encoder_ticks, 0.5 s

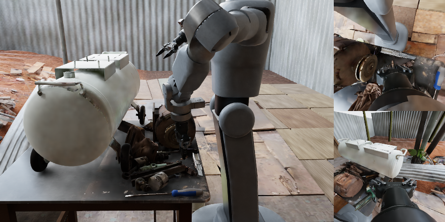R joints -142 48 112 122 54 -32 -49, 304 -462 343, 76 30 -58, 37 -93 1, 102. L joints 155 30 -70 -127 24 -1 44, 220 179 39, -9 -19 -98, -26 95 -16, 11. Camera 327 1257 572, -4 -95 -30, -100 4 0
428,2589,3321,3431,2668,1682,1492,102,3806,2385,1253,605,2318,2031,2554,11

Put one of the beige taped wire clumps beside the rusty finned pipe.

428,2589,3321,3431,2668,1682,1492,102,3806,2422,1292,627,2317,2053,2511,0
